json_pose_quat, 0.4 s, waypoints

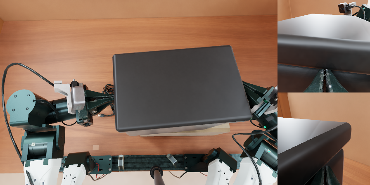R 221 -225 369, 77 63 7, 63 -77 -6, 0. L 182 95 372, 21 -98 0, -98 -21 1, 0. Camera 57 25 785, 32 1 -95, -2 -100 -2
{"right": {"position": [0.221, -0.225, 0.369], "rotation": [0.266, -0.649, -0.209, -0.682], "gripper": 0.000}, "left": {"position": [0.182, 0.095, 0.372], "rotation": [0.446, 0.553, -0.442, 0.548], "gripper": 0.000}}

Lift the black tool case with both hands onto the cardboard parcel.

{"right": {"position": [0.210, -0.214, 0.368], "rotation": [0.273, -0.647, -0.251, -0.666]}, "left": {"position": [0.188, 0.099, 0.369], "rotation": [0.450, 0.558, -0.438, 0.543]}}
